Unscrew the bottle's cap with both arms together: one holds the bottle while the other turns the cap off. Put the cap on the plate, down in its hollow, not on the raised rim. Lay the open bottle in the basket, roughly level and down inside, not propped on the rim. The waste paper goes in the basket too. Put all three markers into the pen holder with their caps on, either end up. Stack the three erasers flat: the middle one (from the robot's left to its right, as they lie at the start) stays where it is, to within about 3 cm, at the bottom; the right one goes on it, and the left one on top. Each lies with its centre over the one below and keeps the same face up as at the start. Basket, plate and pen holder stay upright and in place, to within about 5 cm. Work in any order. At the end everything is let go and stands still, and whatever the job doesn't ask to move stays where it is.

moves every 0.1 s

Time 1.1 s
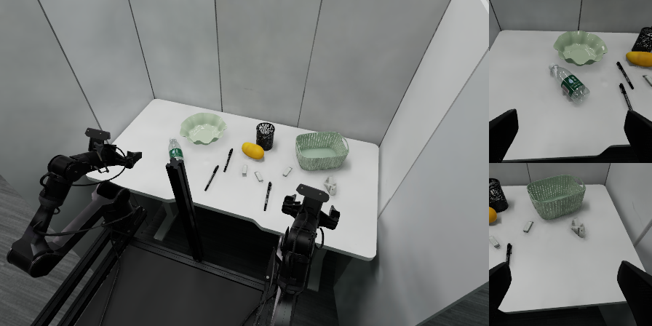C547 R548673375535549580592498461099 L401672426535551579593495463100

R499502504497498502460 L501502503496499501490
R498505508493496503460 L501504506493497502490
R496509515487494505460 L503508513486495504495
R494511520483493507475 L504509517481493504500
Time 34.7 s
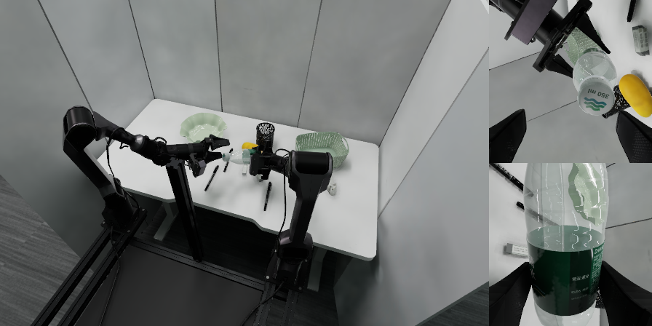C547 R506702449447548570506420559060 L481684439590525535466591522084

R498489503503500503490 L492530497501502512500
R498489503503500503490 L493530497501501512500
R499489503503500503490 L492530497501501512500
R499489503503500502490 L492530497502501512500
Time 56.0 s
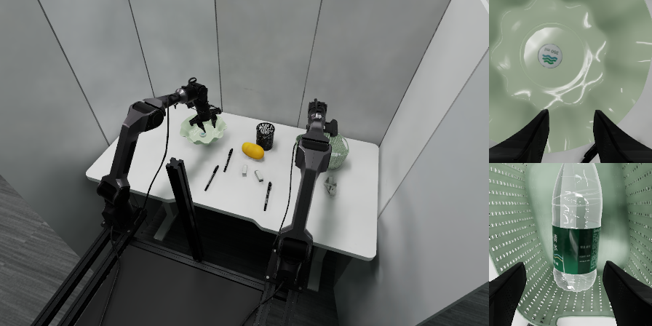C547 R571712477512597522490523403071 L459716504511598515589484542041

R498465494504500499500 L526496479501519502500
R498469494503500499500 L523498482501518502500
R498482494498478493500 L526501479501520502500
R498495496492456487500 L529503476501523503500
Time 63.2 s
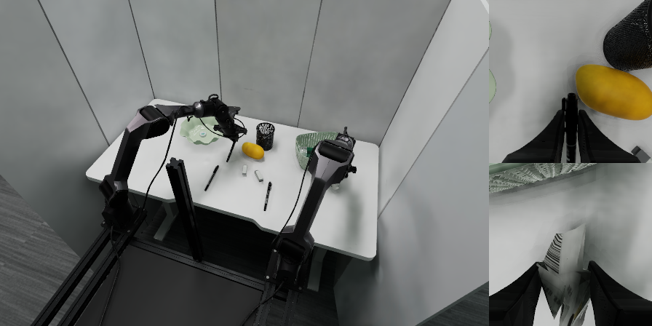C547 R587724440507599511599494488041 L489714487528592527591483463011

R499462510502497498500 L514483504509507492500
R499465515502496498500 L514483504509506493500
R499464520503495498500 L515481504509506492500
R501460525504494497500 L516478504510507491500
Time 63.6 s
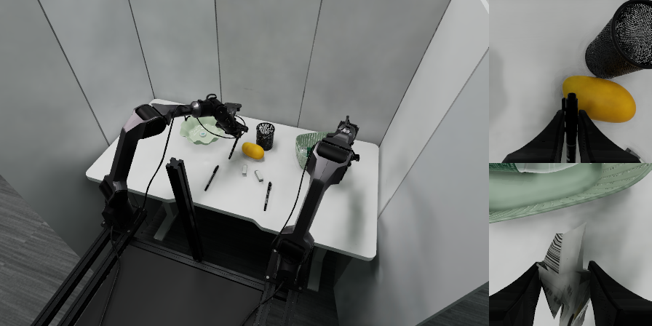C547 R588713445509599514599492492041 L493709488536587533587481455011

R500469519503495498500 L513482504509506492500
R499477524503495498500 L514481503509506492500
R498483531503494498500 L516480503510506492500
R498484538504493497500 L517477503511507491500
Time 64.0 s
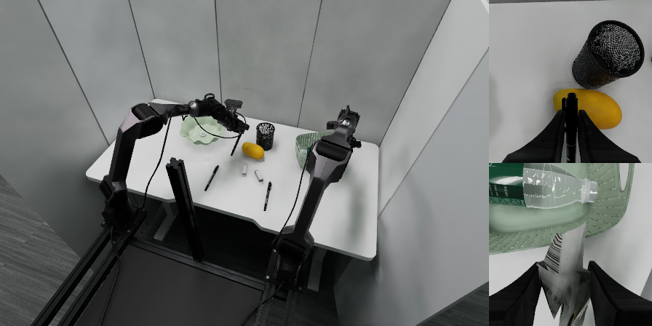C547 R589706453511598519599490496041 L496705488543582537583480448011

R498487529504495498500 L514480503509505492500
R499491530504495497500 L514480504509505492500
R500493535505495497500 L515479504510505492500
R501493542506495496500 L517476504511506491500
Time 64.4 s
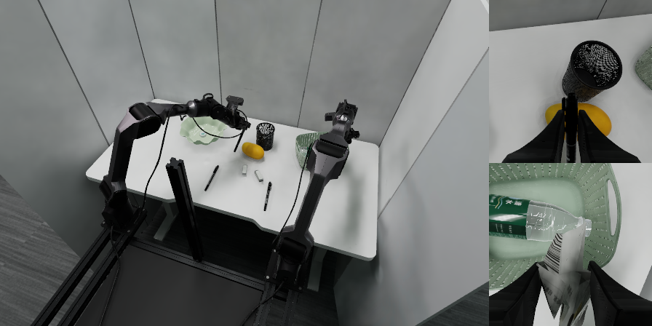C547 R590703466513596526599486501041 L500699489552574542577480439011

R499494532504495497500 L514480503509504492500
R500500532504496497500 L515478503510505491500
R502504535504496497500 L516475503512505491500
R502506537505496497500 L517473504513506491500
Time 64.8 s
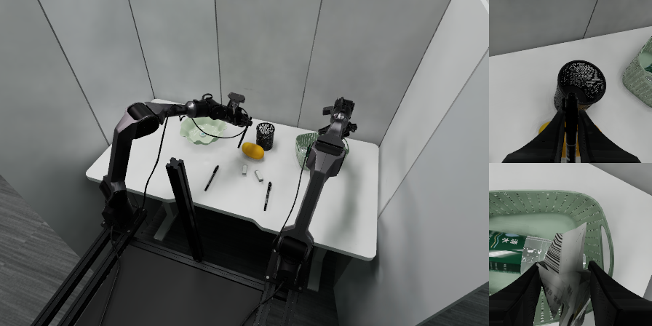C547 R592705478515594532598483504041 L504694490560565546572482433011

R500519526501497498500 L519469504515506489500
R499529516497498500500 L520467505517506489500
R499526508496498501500 L517472504514504490500
R499529505496499501500 L517471504514504490500
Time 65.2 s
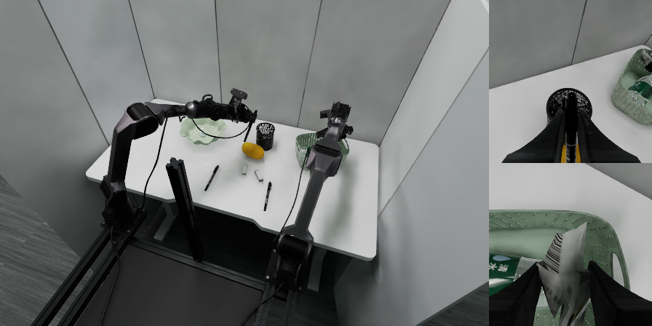C547 R592715483514594530598484507040 L509686491569552551566486426011

R499531505496499501500 L519469505516505490500
R500524505497499501500 L516473504515504491500
R499512504 L520473507516504489500
R498505500 L525474511518504488500
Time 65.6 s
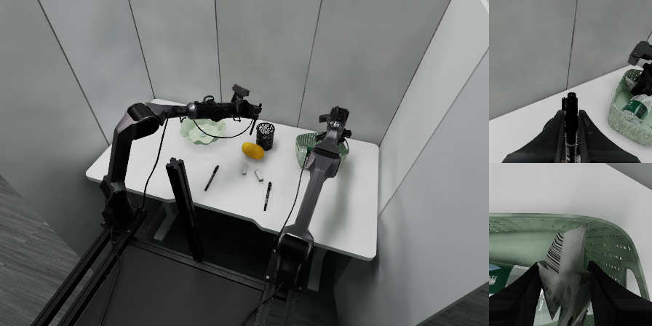C547 R593721485513595529598484508040 L514678493575537555561492421011

R497505499 L532484518519502485500
R497505499 L536492523518501483500
R496504499 L527497518513500486500
R497504499 L516512511507499490500
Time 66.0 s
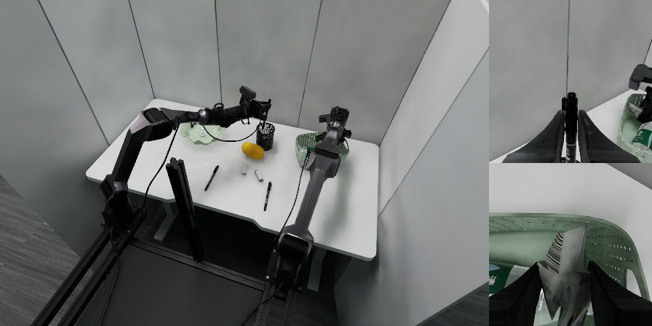C547 R593721485513595529598484508040 L524678498580517558559498419011

R497504499 L508523506504499493500
R497504499 L505523504503499495500
R496504499 L503529502501500496500
R496504499 L501531501
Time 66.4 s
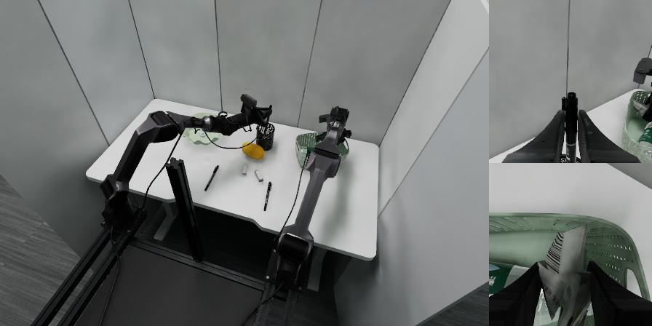C547 R593721485513595529598484508040 L525687499580513558559498419011

R497504499 L500531500
R497504499 L500520501
R498504499 L500516501
R498504499 L500513502
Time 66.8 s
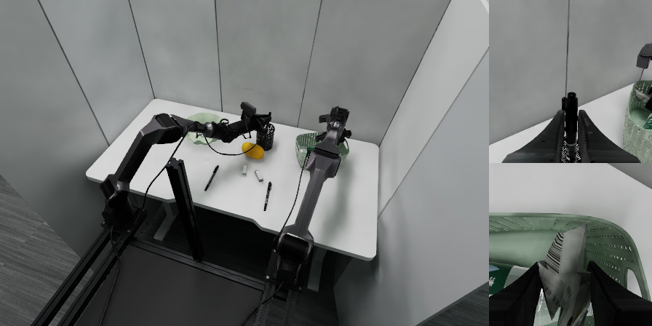C547 R593721485513595529598484508040 L525695499580513558559497419011

R498503499 L500513502
R497503499 L500514502
R497503499 L499512502
R498503499 L499510502
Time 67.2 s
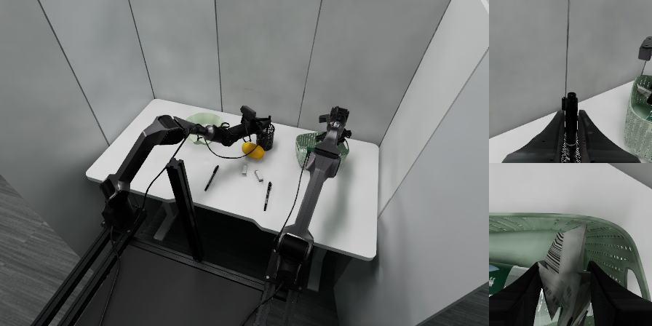C547 R593721485513595529598484508040 L525699499580513558559497419011

R498503499 L499509502
R498503499 L499509502
R498503499 L499509502
R497503499 L499506502
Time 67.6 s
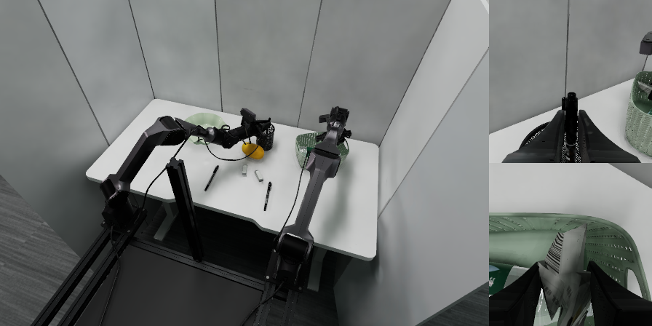C547 R593721485513595528598484508040 L525702498580513558559497419011

R497503499 L499503502
R498503499 L499501502
R498503499 L499500502
R498503499 L499500502
R498503499 L499500502
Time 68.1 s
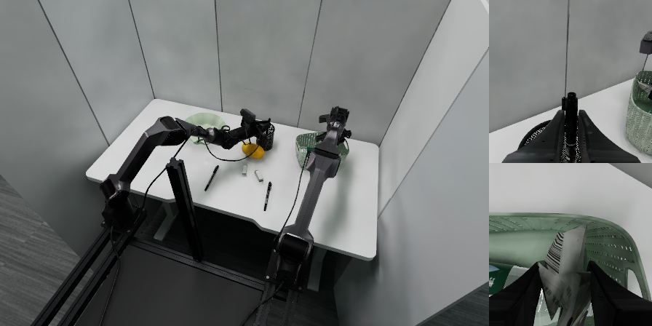C547 R593721485513595528598484508040 L525702498580512558559497419011

R498503499 L499501502
R498503499 L499501502
R498503499 L499501502
R498503499 L499501502
R498503499 L499501502
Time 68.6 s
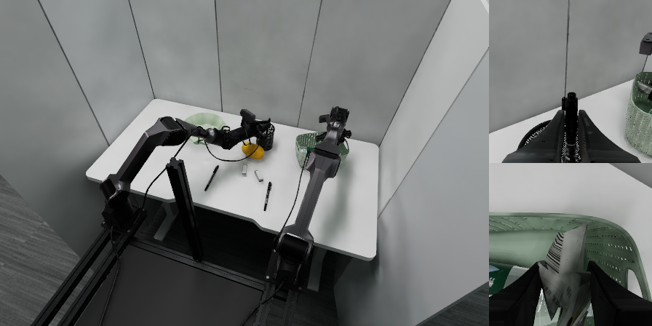C547 R593721485513595528598484508040 L525702499580511558559496419011

R498502499 L499500502
R498502499 L499500502
R498502499
R498502499
R498502499
R498502499
R498502499
R498502499
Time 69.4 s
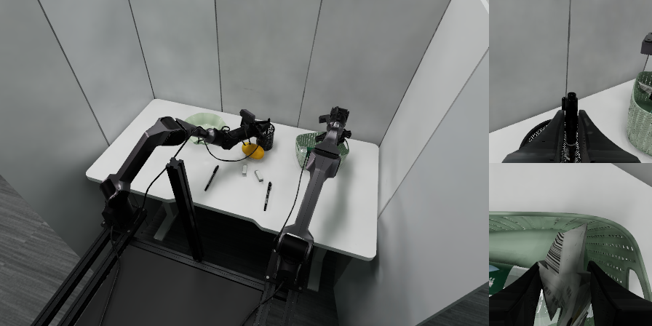C547 R592722485513595528598485508040 L525703499580511559559496420011

R498501500
hold
hold
hold
R499500500500500500514 L492498493500499500524
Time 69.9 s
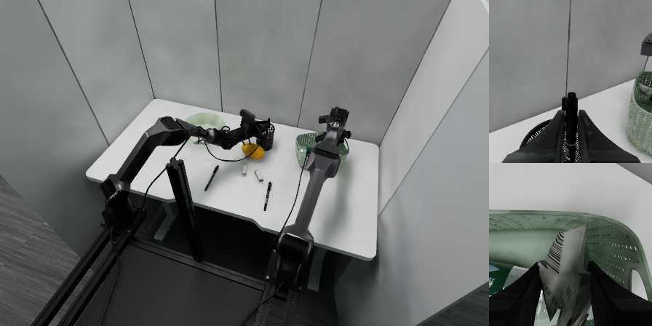C547 R592722485512595528599485508042 L524703499580511559559496420015

R499500500500500500509 L482497487500499500524
R500490500501500499500 L472497480497499503514
R502478499503501498500 L467495476493499504500
R503473499503501498500 L469495478492499505500
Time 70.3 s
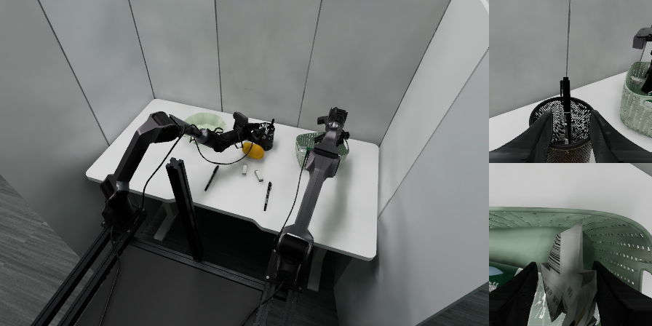C547 R591723484512596526599486509049 L516703492580517558559496420033

R501460498506501498500 L474497482490499505500
R500450498507501497500 L477502485487498507500
R499442498509502497500 L478506486485498509500
R489452493507504499500 L479508487485498510500
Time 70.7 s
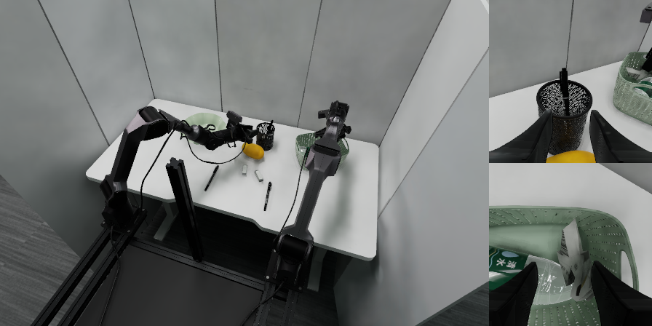C547 R589712482513595529598485508049 L509702487578529556561490421033

R478466484503506502500 L480508488485498510500
R472477481500507504500 L481508488485498510500
R470485481499508505500 L481509488485497510500
R470488481499508504500 L480509487486497510500
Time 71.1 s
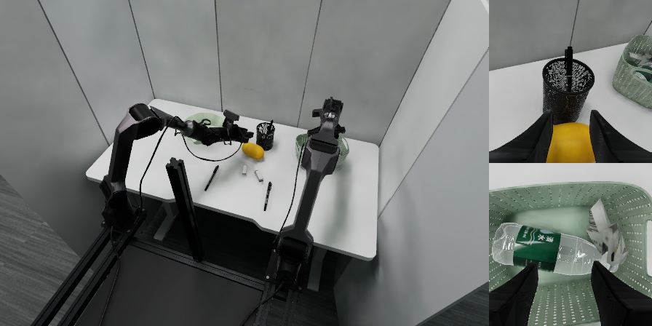C547 R578708474509597523600491502049 L503703484573544552564484425033

R469491480499508504500 L480509487486497510500
R481490489501506502500 L485507490489498507500
R481490489501506502500 L485507490489497507500
R478491486500506502500 L483507489488497508500
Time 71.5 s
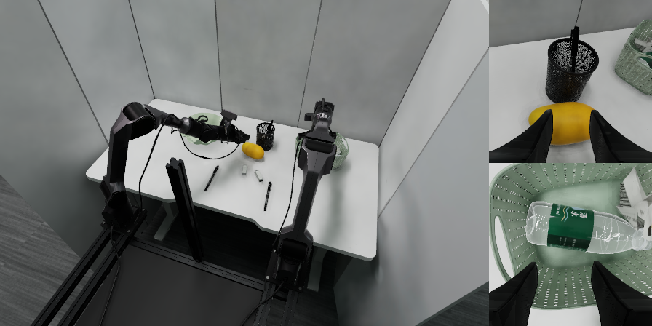C547 R569709468505598517600495496049 L499705481568555548567480429033

R472493481499507503500 L481507487487497510500
R481491489501505501500 L485506490490497507500
R480492490502505501500 L485505490490497507500
R477492487501506501500 L484504490490497508500
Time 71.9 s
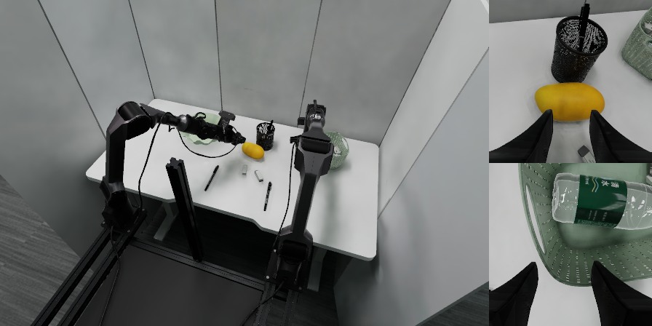C547 R560710461503599512600498491049 L495707478561566544572478434033

R472494483500507502500 L481505488488496509500
R480492490501505501500 L486503491490497507500
R480493490502504501500 L487502491490497506500
R476494487501504501500 L485502490489496507500
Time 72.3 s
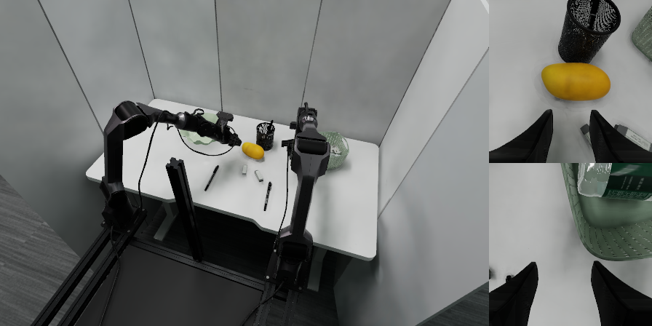C547 R551711455501600507599500487049 L490709475554575539576477439033

R471495482500505501500 L483502487488495509500
R479494490502504500500 L487501490491496507500
R479494490502504500500 L486501490491496507500
R476495488502504500500 L485501489491496508500
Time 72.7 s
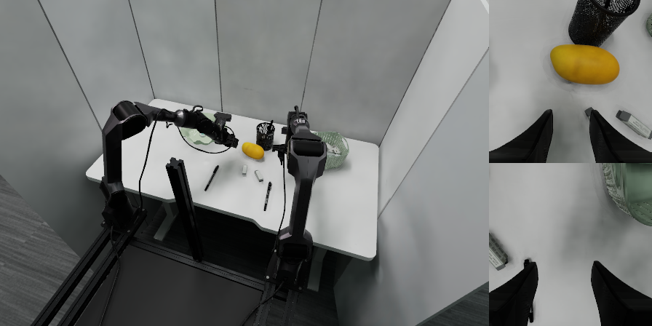C547 R541713448500600503599500484049 L486710472546583533581477445033

R471496483501505501500 L483502488489496510500
R479495490502503500500 L487501491492497507500
R479498491502503500500 L486501490491497508500
R476502490502502500500 L484502489490495509500
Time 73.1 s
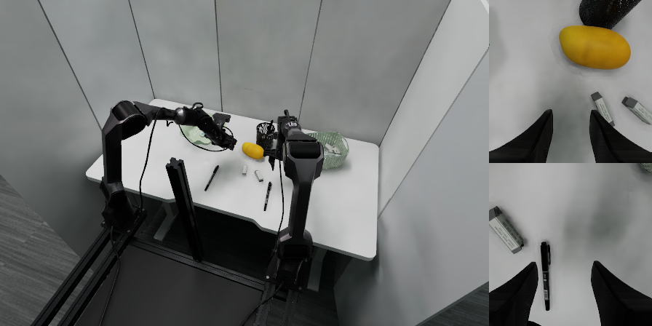C547 R532714442500600499598500481049 L482710469538589527584479450033

R474505488502503500500 L482502487489495510500
R476514490502502500500 L480506486488494512500
R481522493502502500500 L479508485487494514500
R488521498503502500500 L482509487488495512500
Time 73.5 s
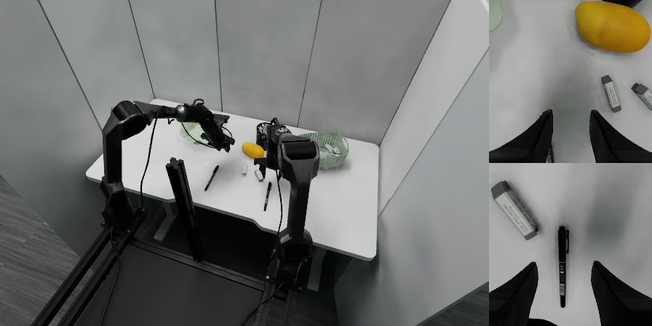C547 R524721436500600497598499480049 L477711466526595518589483458033

R494527502503502500500 L480514486488494514500
R498533504504501500500 L478517485487493516500
R500525505504501500500 L482514487489494513500
R501512506504500500500 L482520488490495512500
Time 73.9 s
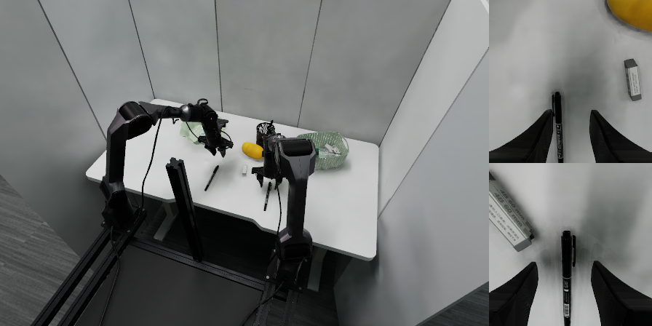C547 R523731434500600496598499479049 L472715463513599508594491466033

R502500508504500500500 L484524489491496511500
R502496508504500500500 L484527489491496511500
R502496507503500499500 L488519491493497508500
R502496507503501499500 L491516493495499506500
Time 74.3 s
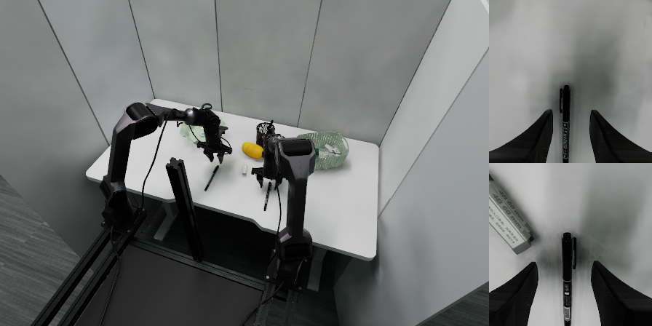C547 R523732435500600497598500479049 L469722461505600503595496470033

R502496507503500500500 L494514495497500504500
R502496507504500500500 L495515495498500503500
R502496507504500500500 L495514496498500503500
R502496507503501500500 L495514496
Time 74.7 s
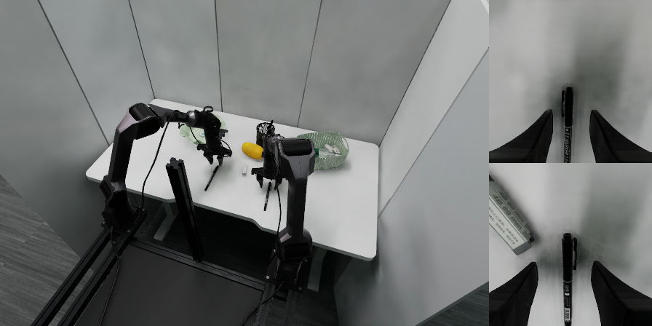C547 R522732435500600497598499479049 L469726461503600501596498471033

R502495507503501500500 L495513496
R503496506503501500500 L494512496
R502496507503500500500 L494512496
R502496506503500500500 L494511496
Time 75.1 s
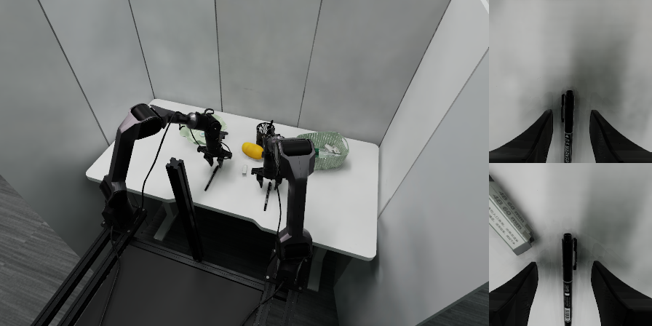C547 R522732435500600497598499479049 L469729460503600501596498471033

R502495506503500500500 L495508496
R503495507503501500500 L495506496
R502495507503501500500 L495504496
R502495506503501500500 L495504496
R502495506503500500500 L495504496498500502500
R502496507503500500500 L494504496498500502500
R503495507503500500500 L495504496
R503495506503501500500 L495504495
R502495506503501500500 L495503495
R502495507503501500500 L495503495498500502500
R502495507503500500500 L495503496498500502500
R502496506503500500500 L495503496
R502496507503500500500 L495503496
R502495507503501500500 L495503495
R502495506503501500500 L496503495
R503495507503501500500 L496503495
R502495507503500500500 L496503496
R502495506503500500500 L496503496
R502495507503500500500 L496503496
R502496507503501500500 L496503496
R503495507503501500500 L496503496
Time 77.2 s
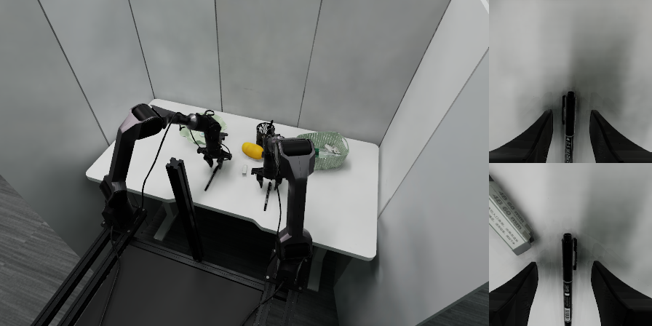C547 R522732435500600497598499479049 L468730460502600501596498471033

R502495507503501500500 L497502496
R502495507503500500500 L497501497
R502495507503500500500
R502495507504501500500
R502495507504501500500
R502495507503501500500
R504495506503501500495 L500505500500500501495
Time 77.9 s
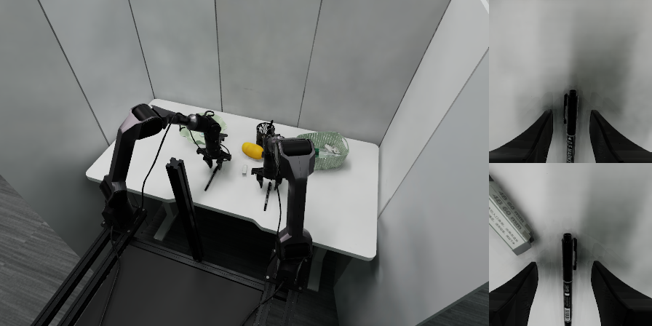C547 R522732435500600497598499479047 L468731460501600500596499471033

R506495505503502500495 L500511500500499501495
R505495505503502500493 L500513500500499500493
R504495505503501500493 L500513500500498500493
R504495505503501500493 L501509501501499499493
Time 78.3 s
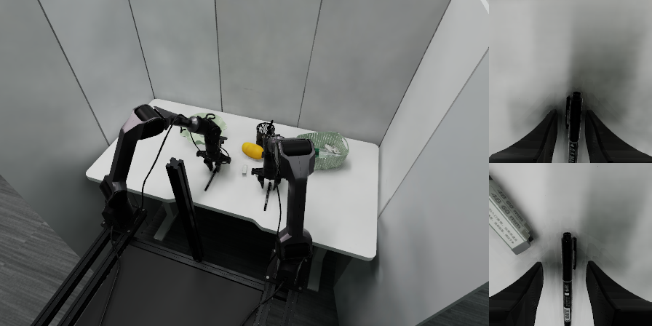C547 R522732434500600497598499479038 L467735459500600499596500472024

R504495506503501500493 L502506502501499499493
R504500506503502500493 L502503502501499499493
R504505506504502500493 L502503502501499499493
R504507506504503500493 L502503501500500499493
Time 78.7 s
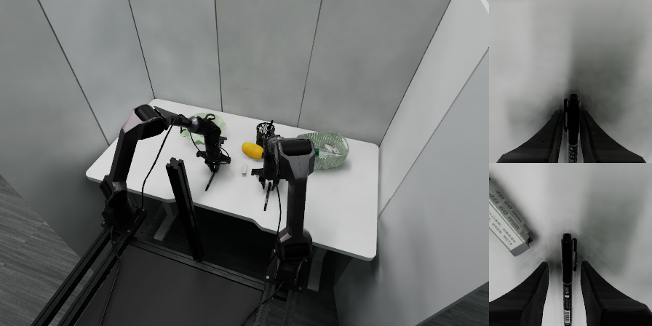C547 R522733434500600497598499479027 L467735459500600499596500473014

R504507506503503500493 L502503501500500499494
R504504507503502500493 L502503501500500499495
R504501507503502500493 L502503501501500500495
R505501506503502500493 L502503501501500500495
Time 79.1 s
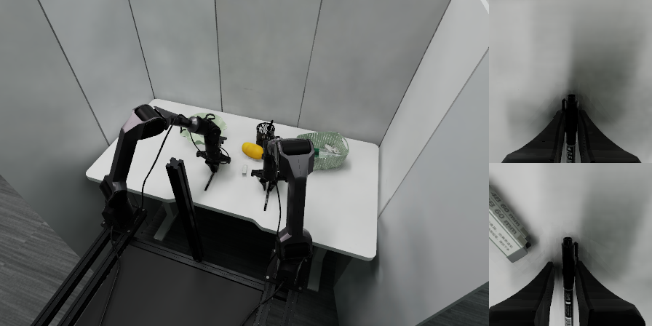C547 R522735435500600498598500478017 L467735459500600499596500473011

R505501506502502499493 L502503500500500500495
R505501505502502499494 L503491501503500498506
R505501504502501500495 L503479501506501497500
R505501504502501500495 L509467506510503493500
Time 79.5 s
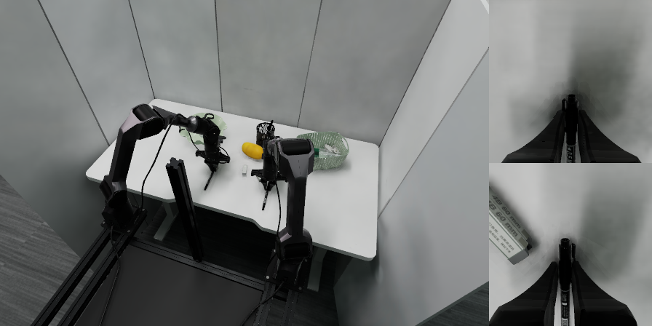C547 R522735435500600498597500477011 L466732459501600501596499473011

R505501504502501499495 L517458511513505489500
R505501504502501499495 L520461512513506488500
R505501504502501499506 L524464514513508486500
R505501504 L528466517514510485500
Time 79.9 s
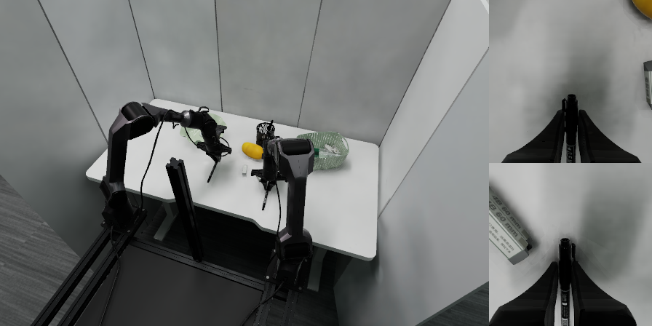C547 R522735435500600498597500477011 L471721464514598514594491468011

R505501504 L524474514511509488500
R505490504505500499500 L527471516512509487500
R505478505508500498500 L530466519514510485500
R504464508515499499500 L537458524518512482500
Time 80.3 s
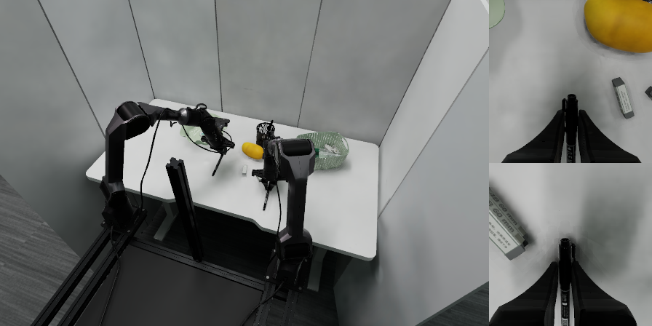C547 R523732435501600501597499477011 L478715468527593523589485456011

R501452514521497501500 L540453527520512481500
R500452517525496502500 L540451528520511481500
R498455519527495503500 L539450528520511482500
R498459519527493502500 L539449528521510482500
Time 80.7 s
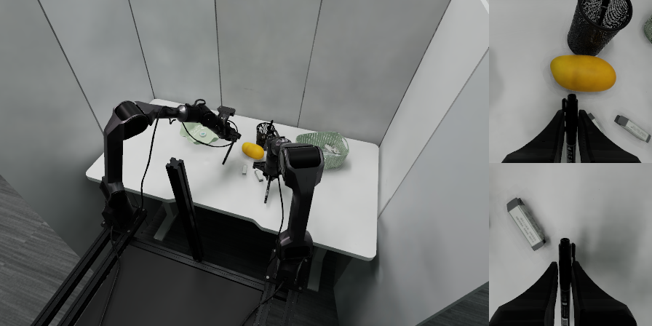C547 R523720438498597525598507481011 L490703476546581535578481441011

R498460520527493502500 L539449528522510483500
R498459521527493501500 L539449528522509483500
R498458521528493501500 L538451528523508484500
R498457521528493500500 L537453527523507485500
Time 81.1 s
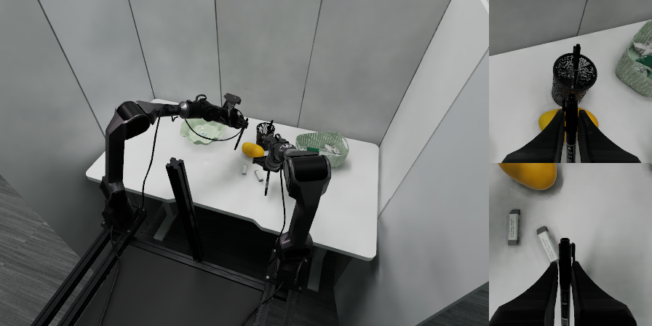C547 R522710443494587549599512491011 L501690485562563546569484429011

R498456522528494499500 L537453527523507486500
R499454522528495499500 L538454528524506486500
R499453521528495499500 L538455529524505485500
R498453520527495499500 L538467529521502483500
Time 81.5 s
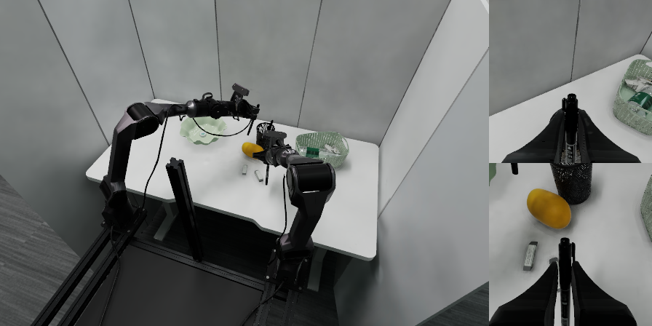C547 R521699448491572569599512501011 L513679494572542555562494422011

R499454519526496499500 L539477529519501482500
R500461515521497499500 L531485522514501484500
R501461514521497497500 L521502513510501488500
R501460515522498497500 L513515508507500491500
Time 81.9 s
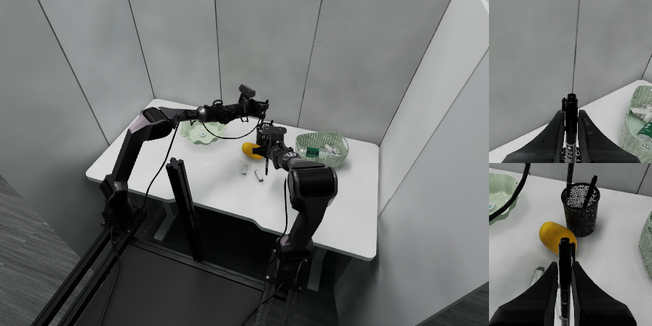C547 R520691452487557581599509509011 L522681501577525558561497421011

R501461514520499498500 L509516506506500493500
R501459514521499498500 L504524503504499495500
R501459513521499497500 L502525501503499496500
R500460512520499497500 L501524501502499496500
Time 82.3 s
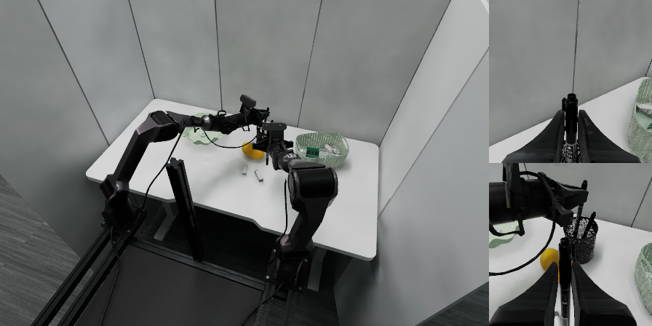C547 R520683456487542590599504512011 L523692502578522559561498421011

R501468508515500498500 L501512501502500496500
R501477505510500500500 L501508500502500496500
R502483502507501500500 L501505500502500496500
R501485501505501501500 L501506501502500497500
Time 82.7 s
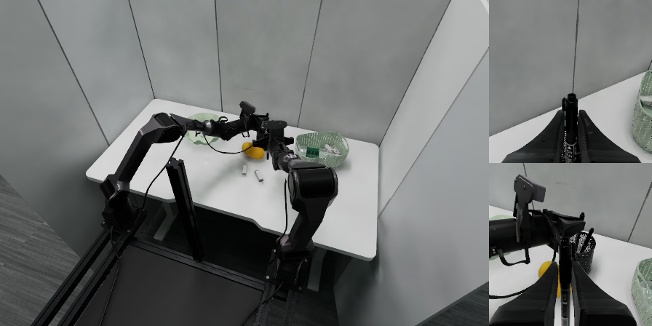C547 R520679458487535593599502513011 L523698502578521559561497421011

R501486501505501501500 L501506501501500497500
R501486502505500500500 L501504501501500497500
R502485502505500500500 L501502500502500497500
R502485502505500500500 L501500500502500497500
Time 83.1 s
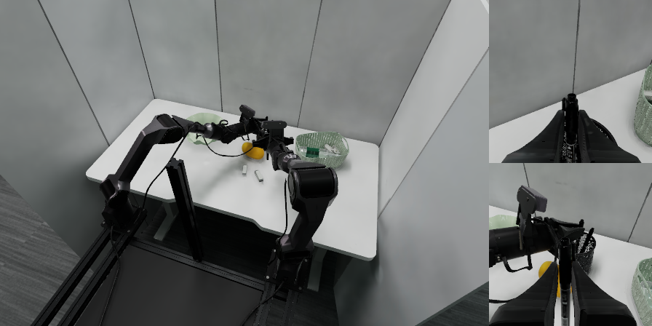C547 R520679457487535593599502513011 L522703502578521559561497421011

R501485502505500500500 L501500500502500497500
R501485502505501501500 L502500500502500497500
R501485502505501501500 L502498500502500498500
R501485502505501501500 L502495501502500498500
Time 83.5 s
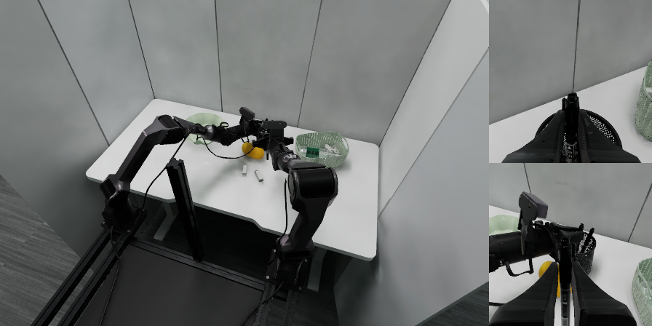C547 R520679457487535593599502513011 L522705501578521559561497421011

R502485502505501500500 L502493500502500497500
R502485502505500500500 L502492500502500497500
R502486502505500500500 L502492500502500497500
R501485502505501501500 L502492500
